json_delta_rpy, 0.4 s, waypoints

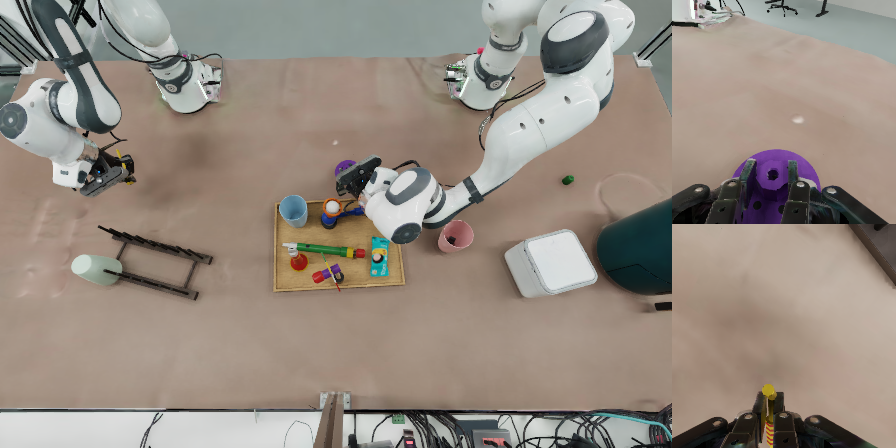R 367 -629 75, -15 2 -99, 58 -81 -10, 7. L 337 46 70, -76 -37 -53, -50 86 13, 27. Camera 829 28 933, -34 -2 -94, 0 100 -2

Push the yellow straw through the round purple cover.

{"right": {"position": {"x": 46.6, "y": 149.9, "z": 54.2}, "rotation": {"roll": 17.1, "pitch": 5.0, "yaw": -7.4}, "grip": 0.00}, "left": {"position": {"x": -3.9, "y": -36.9, "z": 47.1}, "rotation": {"roll": 18.7, "pitch": 6.5, "yaw": 21.6}, "grip": 0.00}}
